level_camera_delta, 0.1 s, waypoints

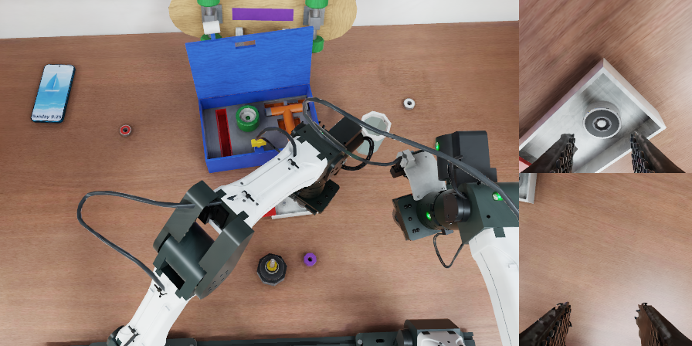R 250 719 209, -8 96 25, 95 0 31, 41. L 82 853 280, -1 100 0, 79 0 -61, 36. Camera 891, -1 93 37, 100 1 0

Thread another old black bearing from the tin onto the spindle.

R501500500500501500501 L500502499501500500499
